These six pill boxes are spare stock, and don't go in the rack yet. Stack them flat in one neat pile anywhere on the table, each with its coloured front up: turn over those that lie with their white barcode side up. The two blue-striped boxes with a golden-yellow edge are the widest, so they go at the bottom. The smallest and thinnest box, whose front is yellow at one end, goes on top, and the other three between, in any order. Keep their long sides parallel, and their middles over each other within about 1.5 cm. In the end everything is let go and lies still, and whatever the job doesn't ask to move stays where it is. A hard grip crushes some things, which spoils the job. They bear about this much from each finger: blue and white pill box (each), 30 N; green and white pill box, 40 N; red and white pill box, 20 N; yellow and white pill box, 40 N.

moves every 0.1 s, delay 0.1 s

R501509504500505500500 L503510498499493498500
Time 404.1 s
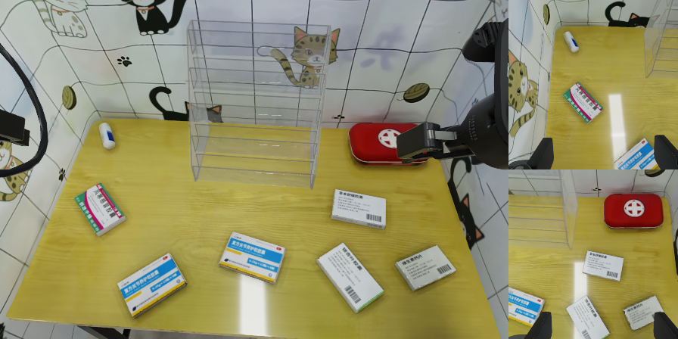C552 R558592327499588547600502498088 L411586332500587549600500500088

R501518508500511499500 L506520497498487497500
R503536517501522498500 L513540494496474493500
R504547522501529498500 L517551492495466491500
R505559527502535498500 L521562490495458489500
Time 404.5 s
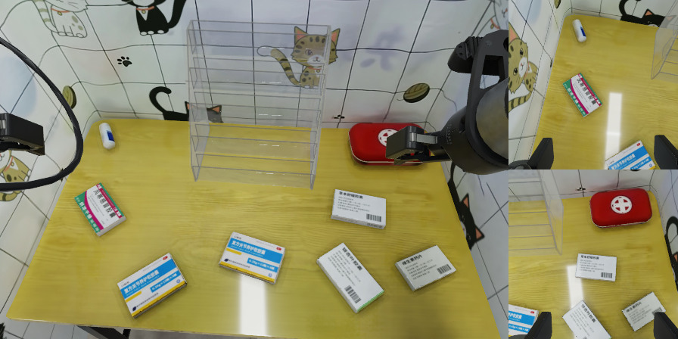C552 R559602332511588546597500476088 L414598330494589545596493526088

R504561528502536498500 L521564489494456489500
R504563528502538497500 L521566489494456489500
R504562528501538497500 L521567489494456488500
R505562528501538497500 L522566490494456489500
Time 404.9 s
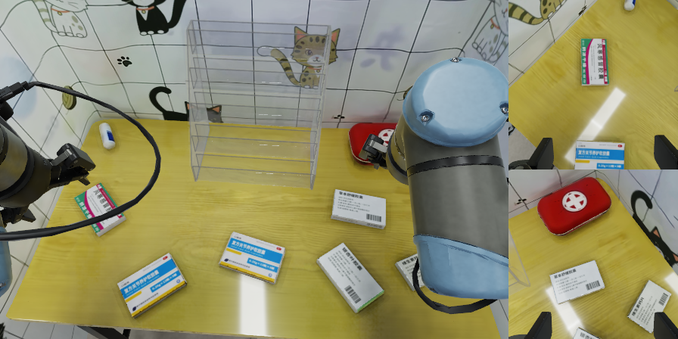C552 R561624342534586537576498435088 L422621326485594532567485573088

R504562528501537497500 L522566490494455488500
R504562528502538497500 L522566490493455488500
R504562528502538497500 L522567489494456488500
R504563528502538498500 L523567489494456489500
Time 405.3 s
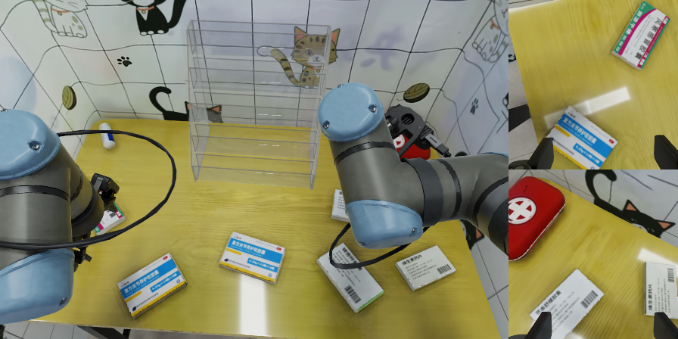C552 R563647352551584518537497407088 L430645323486598516514486598088

R504562528502537498500 L523566489494456489500
R503559526502536498500 L522564490494457489500
R503556525501534497500 L521561490494459489500
R503543519501526498500 L517547492496469491500
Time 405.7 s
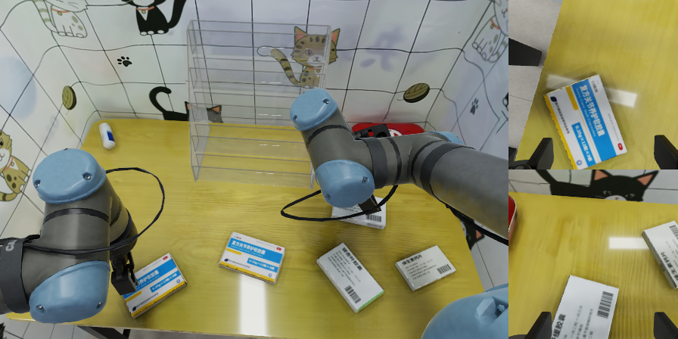C552 R564670362556582493488499401088 L439671318496600502456496589088

R502533514500519498500 L513534494497477494500
R501515506500509499500 L506516498499489497500
R500507504500504500500 L502507499499495499500
hold
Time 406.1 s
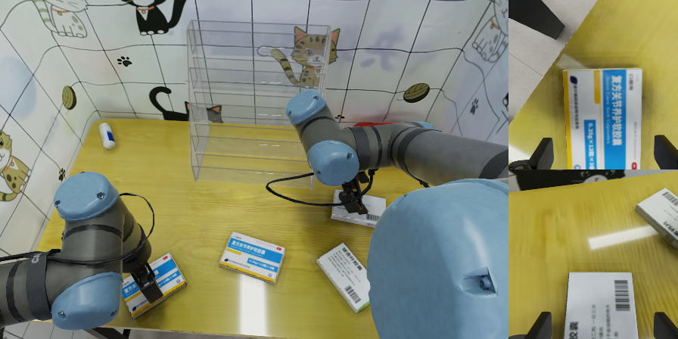C552 R564676365556582486476499403088 L441677317500600500443500582088

hold
hold
hold
L499511501
L498523502
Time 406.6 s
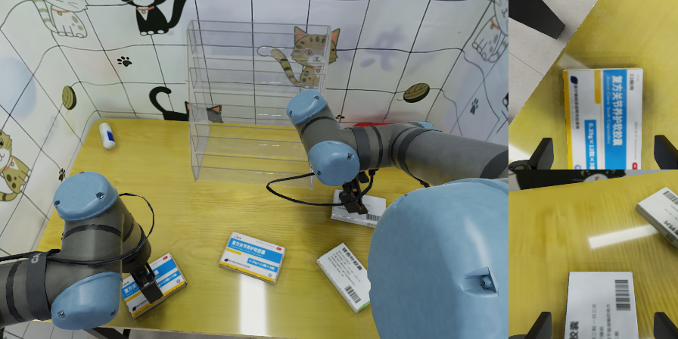C552 R564676365556582486476500403088 L441677318500600500443500582088

L499529501
L499526500
L500521499
L500519499
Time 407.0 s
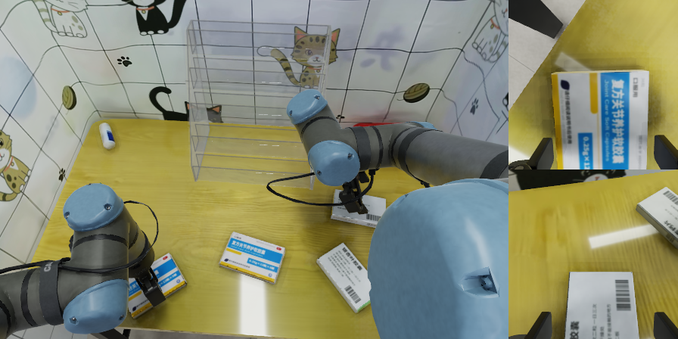C552 R564676365556582486476500403088 L440688318500600500443500582088

L500511499500500500492
L501505499500500500492
L501500499500500500492
hold
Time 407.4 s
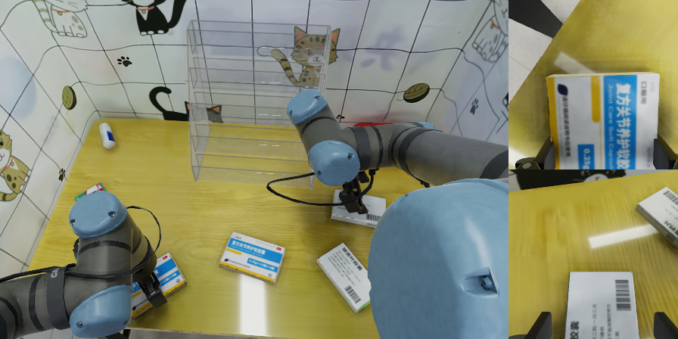C552 R564676365556582486476500403088 L440690318500600500443500582080

L500491500
L500482500
L500475501
L500476500
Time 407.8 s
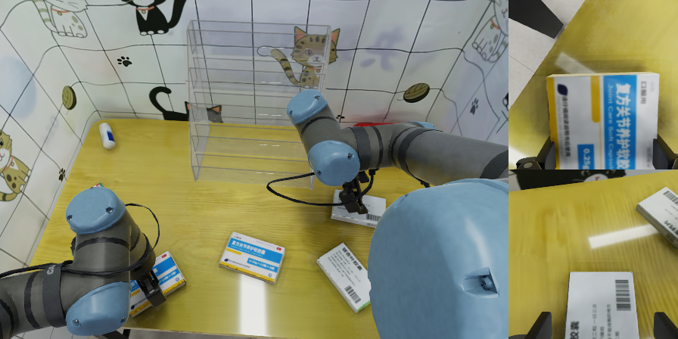C552 R564676365556582486476500403088 L441685318500600500443500582080

L500485500
L500494500
hold
hold
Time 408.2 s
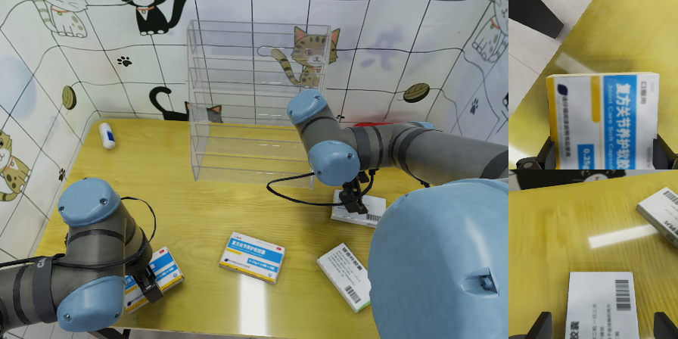C552 R564676365556582486476500403088 L440681318500600500443500582080

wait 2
L510499503500505500500
L521498506500510500500
L542496512500521500500
L555495515500527500500
L567494518500533500500
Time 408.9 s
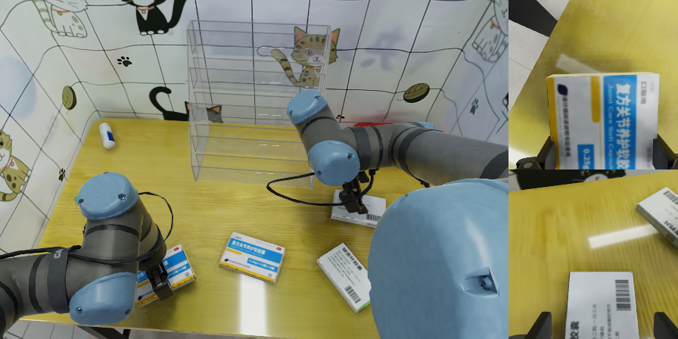C552 R564676365556582486476500403088 L453680321500600500461500592080

L569494519499534500500
L571494519499535500500
L571494519500535500500
L569495518500533500500
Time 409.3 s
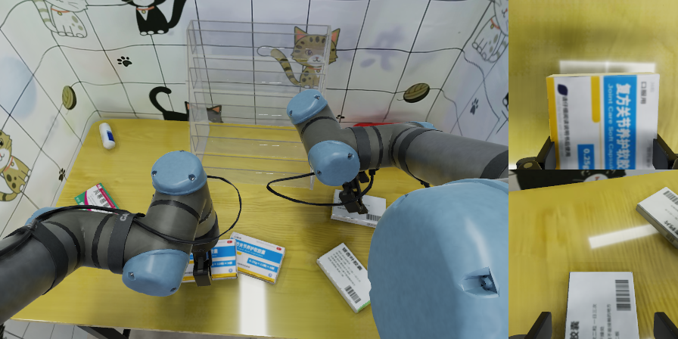C552 R564676365556582486476500403088 L478678328500600500503500600080

L566497518500532500500
L544507512500521500500
L525517506500512500500
L506515501500503500500
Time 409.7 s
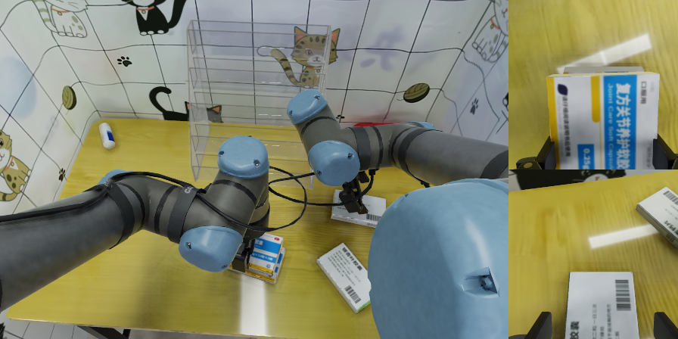C552 R564676365556582486476500403088 L495679333500600500532500595080

L504507500
hold
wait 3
R499511500 L500503500
R498523500 L500506500
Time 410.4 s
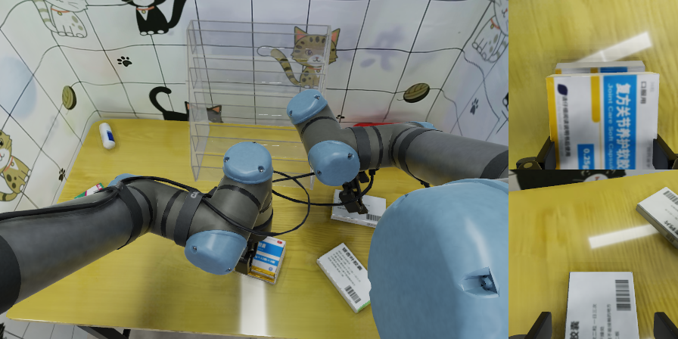C552 R564677365556582486476500403088 L496681333500600500533500594080

R498530499 L500509500
R498527499 L499510499
R499522499 L499507499500500500508
R499520499 L499503499500500500508
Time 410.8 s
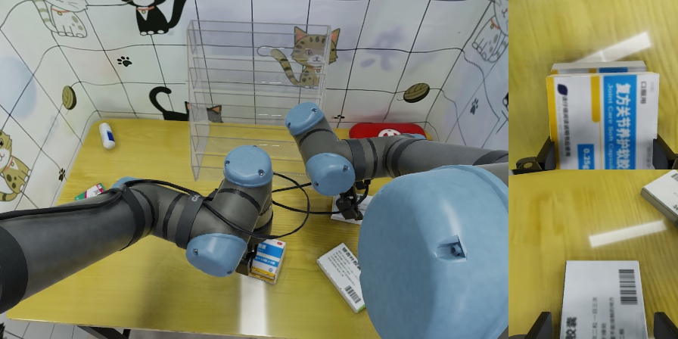C552 R564686365556582486476500403088 L496684333500600500533500594080

R499513499500500500491 L500500500500500500508
R499506499500500500491
R499502499500500500491 L499488500
R500501499 L499475500
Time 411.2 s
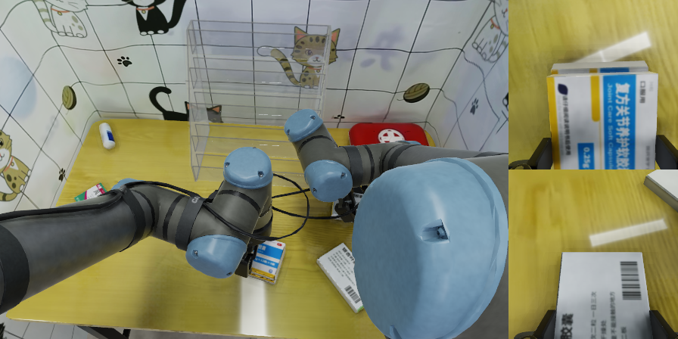C552 R564689365555582486476500403079 L496684333500600500533500594088

R500492499 L474471509501504502500
R500483499 L450478518502507504500
R499476500 L427489525503511505500
R499476501 L424494525503511505500
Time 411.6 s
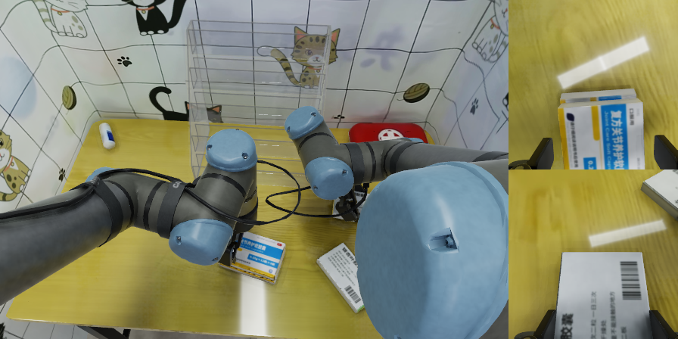C552 R564684365556582486476500403079 L482675338497600502540499592088

R499484501 L421498526503512505500
R500493500 L421497527503511505500
L421497527503512505500
L421497527504512505500
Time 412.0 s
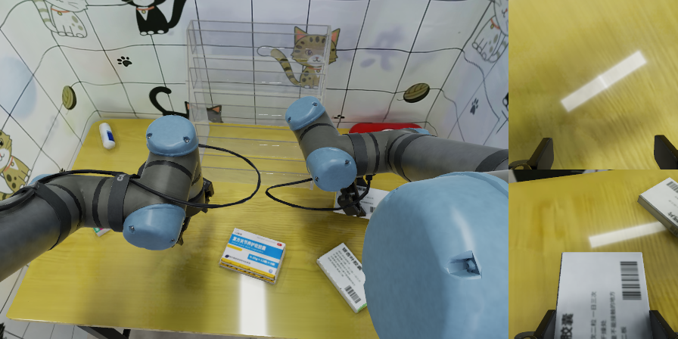C552 R564681365556582486476500403079 L454674348492599507553499585088

L421498526504512505500
L421498526503511505500
L421498526503511505500
L421498527503511505500
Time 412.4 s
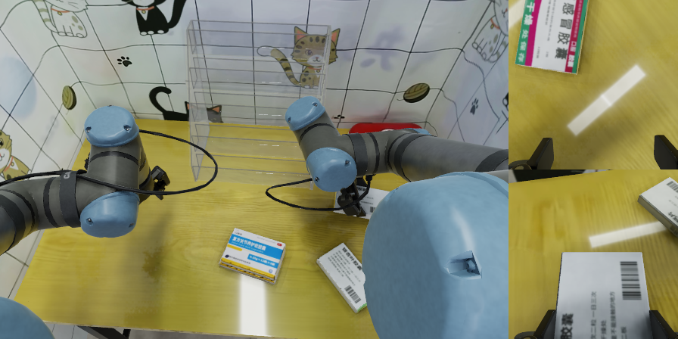C552 R564681365556582486476500403079 L422673359486598514567499575088

L422498526503511505500
L425498526503511504500
L446506518502508503500
L467514512502505502500
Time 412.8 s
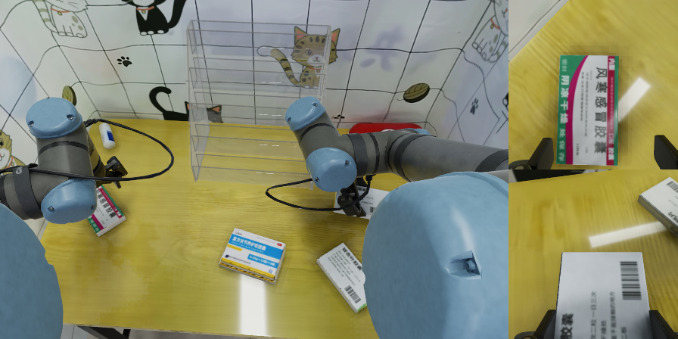C552 R564681365556582486476500403079 L399672367484597519575500566088

L489514504
L495507501
hold
hold
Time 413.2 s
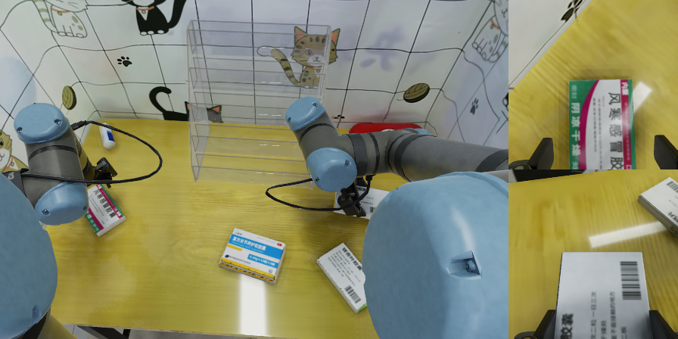C552 R564680365556582486476500403079 L397676368483596520576500565088

R499487500
R498475500500500501500
R486456499501499511500
R475448499503498520500
R459458498505497532500
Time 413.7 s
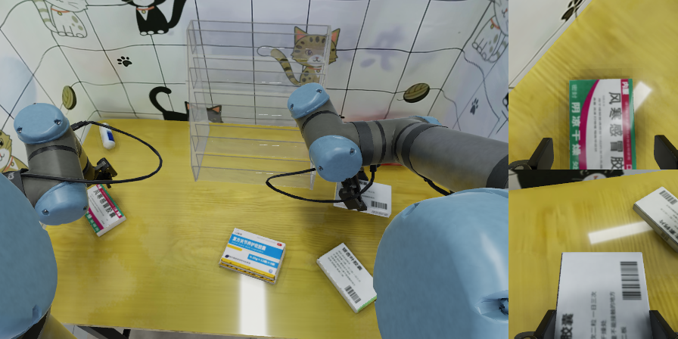C552 R559668364546588488477498403079 L397676368483597520576500565088

R451477497506496538500
R445494496506495543500
R445497496506495544500
R445499496506496544500
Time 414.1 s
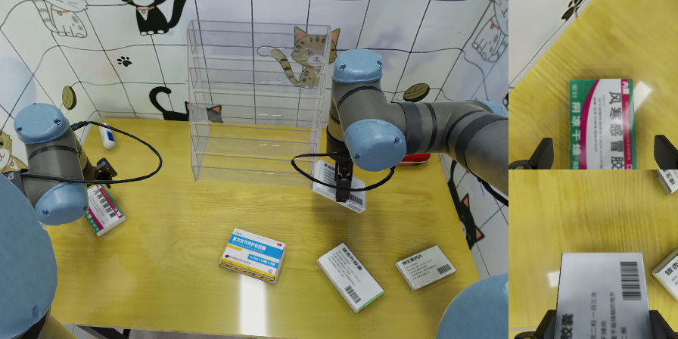C552 R541662363498600496484496401079 L397676368483597520576500565088

R445499496506496544500
R445499496506496543500
R445498496506495543500
R449509496506495541500
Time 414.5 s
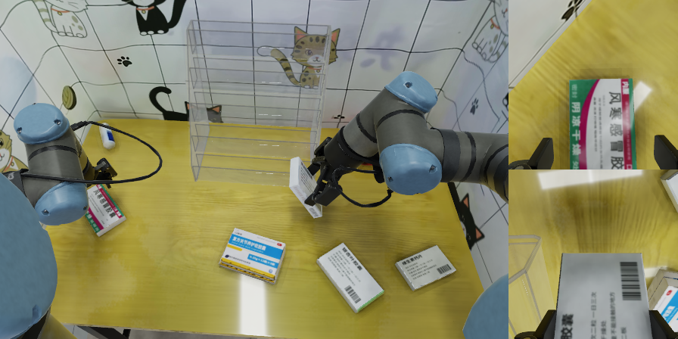C552 R518662361441580502493497400079 L397676368483597520576500565088

R452520496505496539500
R470531498503498525500
R485534499501499513500
R498527500
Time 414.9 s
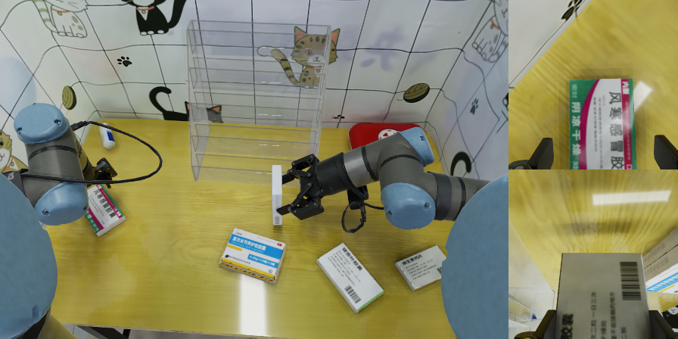C552 R508671361420560503496500400079 L397676368483597520576500565088

R499520499
R500508500500500500508
R500505500500500500508
R500501500500500500508
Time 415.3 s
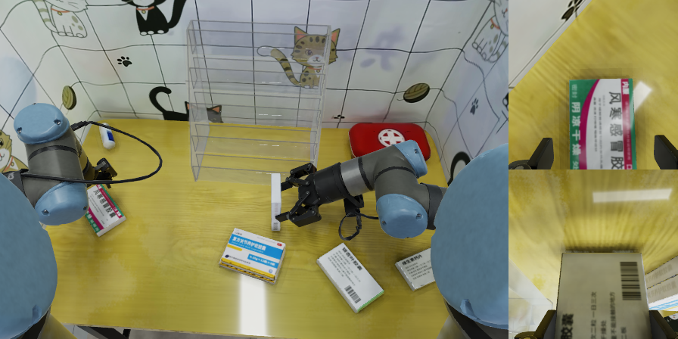C552 R508675361420559503496500400087 L397676368483597520576500565088

hold
R509495500
R517488499
R522471500499500489500
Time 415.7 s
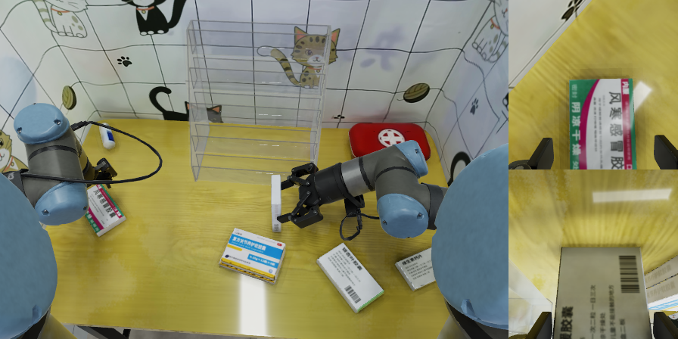C552 R510673360420559503496500400087 L397676368483597520576500565088

R519459500499500478500
R510453501499500465500
R502458500499500461500
R490468501499500458500
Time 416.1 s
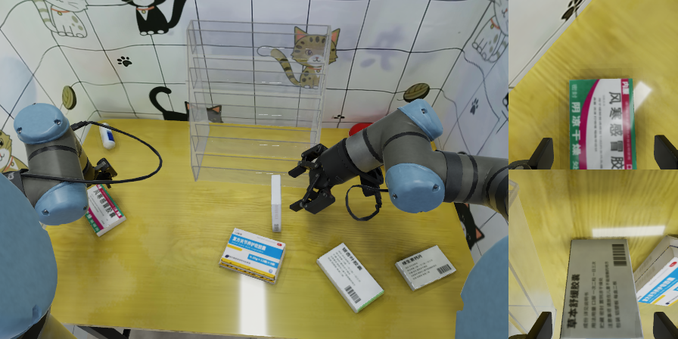C552 R515659360446584502496499400087 L397676368483597520576500565088

R484477501499500458500
R477490501499500457500
R474499501498500457500
R476513501498500457500
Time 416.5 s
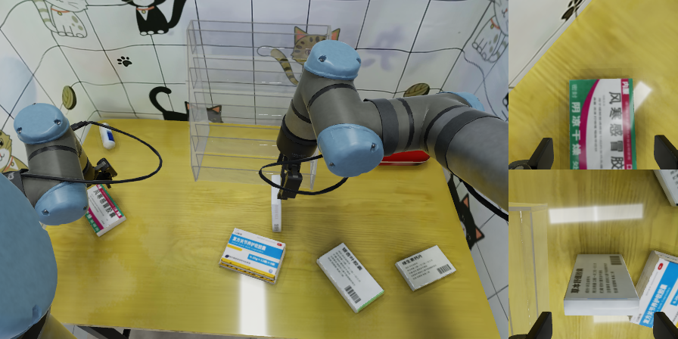C552 R508653361496600500496500400087 L397676368483597520576500565088

R480522501498500457500
R490534500499500460500
R495539500499500463500
R501536499499500473500
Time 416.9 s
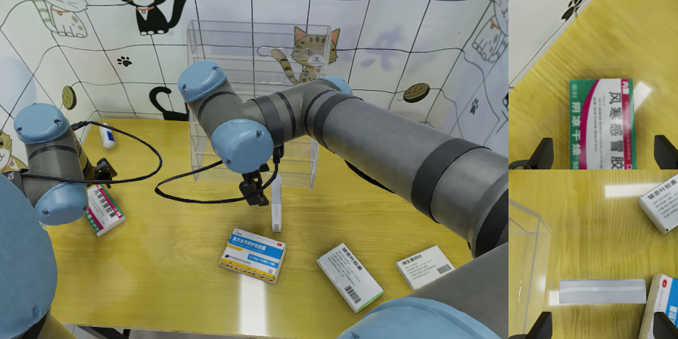C552 R504663361545589498496500400087 L397676368483597520576500565088

R502529500499500480500
R502515500499500491500
R500507500500500496500
hold
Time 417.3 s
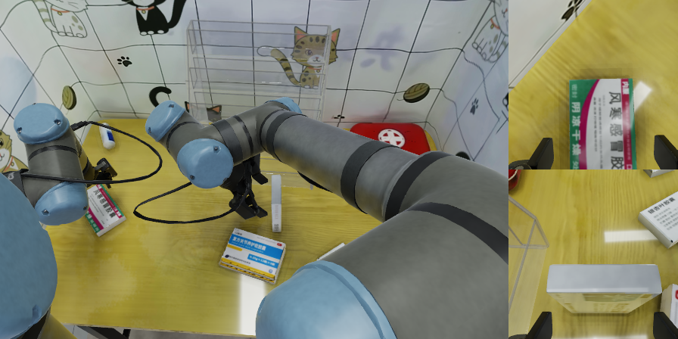C552 R504670361560580498496500400087 L397676368483597520576500565088

hold
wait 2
R503504500500500499500
R507510500500500498500
R511515500
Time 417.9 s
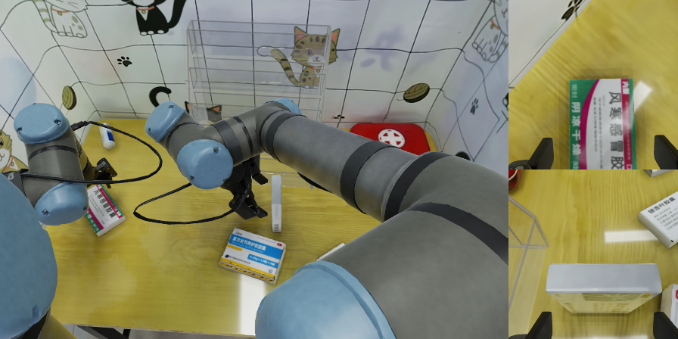C552 R505671361561580498497500400087 L397676368483597520576500565088

R513518500
R511515500
R510513500
R506508500500500499487
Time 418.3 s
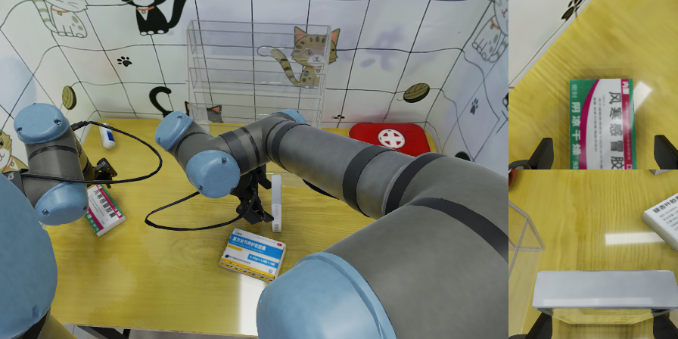C552 R509677361561579498496500400087 L397676368483597520576500565088

R504505500500500499487
R501502500500500500487
hold
R500489499
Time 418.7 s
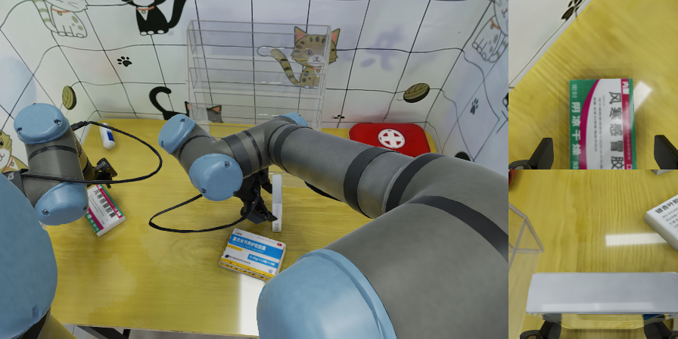C552 R509677361561579498497500400074 L397676368483597520576500565088

R500476499
R496460494502502511500
R492455488504503522500
R488468480507505536500
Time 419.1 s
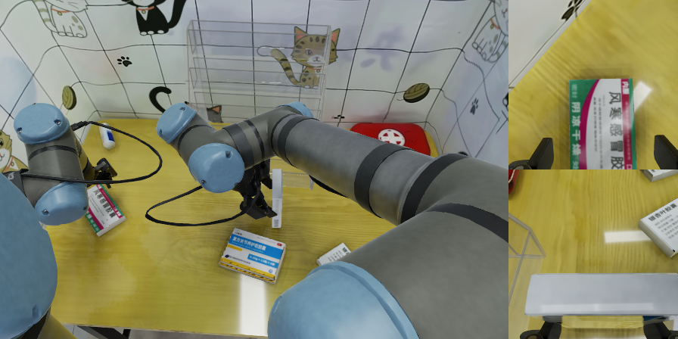C552 R508666358552586498495501400074 L397676368483597520576500565088

R485486477508506542500
R484499474509507546500
R483498475509507546500
R484498474509507545500
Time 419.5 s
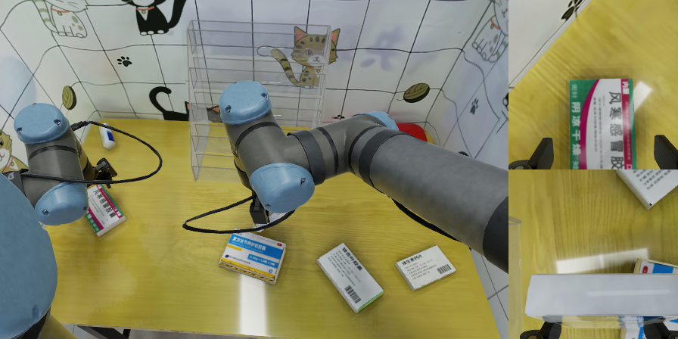C552 R502663350500600506484506401074 L397676368483597520576500565088

R483497475509507545500
R484497475509506545500
R484497475509506546500
R486508477508506543500
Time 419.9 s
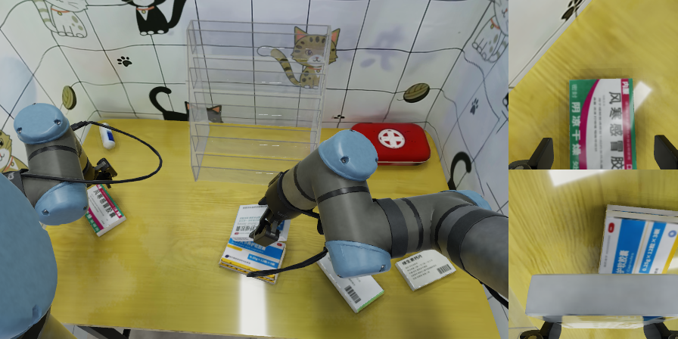C552 R496663340447583519473504404074 L397676368483597520576500565088

R487519478507506540500
R492530486504504525500
R496531492502502512500
R499520499
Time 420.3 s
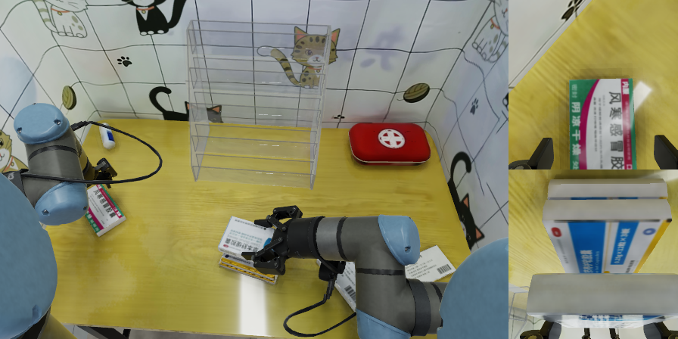C552 R492672335423558527467500406074 L397676368483597520576500565088

R500509499
hold
hold
hold
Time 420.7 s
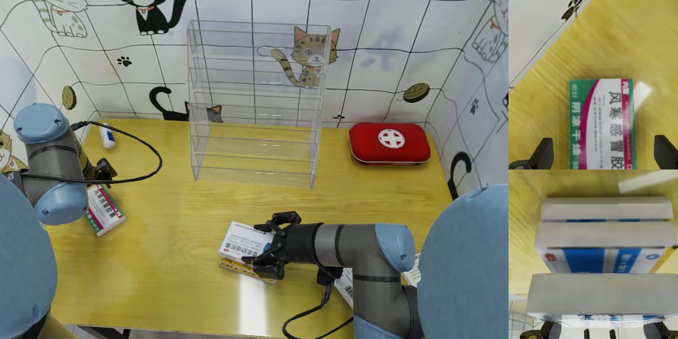C552 R492673334423558527467500406074 L397676368483597520576500565088

hold
R500503500
R500506500
R500509500
R500509500
R500506500500500500514
